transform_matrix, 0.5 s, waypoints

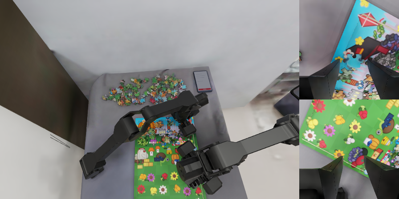R -47 -116 114, -3 12 -99, 88 47 3, 36. L 183 -107 16, -1 4 -100, -93 -36 -1, 46. Camera -97 47 847, 46 -2 -89, -8 -100 -2
right matrix: -0.474 0.880 -0.033 -0.047 0.873 0.475 0.116 -0.116 0.118 0.026 -0.993 0.114; gripper: 0.036
left matrix: 0.356 -0.934 -0.009 0.183 -0.934 -0.356 0.038 -0.107 -0.039 -0.005 -0.999 0.016; gripper: 0.046

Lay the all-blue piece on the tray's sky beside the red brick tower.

right matrix: -0.473 0.880 -0.034 -0.047 0.873 0.474 0.117 -0.116 0.119 0.026 -0.993 0.114
left matrix: 0.416 -0.908 0.050 0.208 -0.906 -0.419 -0.067 -0.088 0.082 -0.018 -0.997 0.093; gripper: 0.047
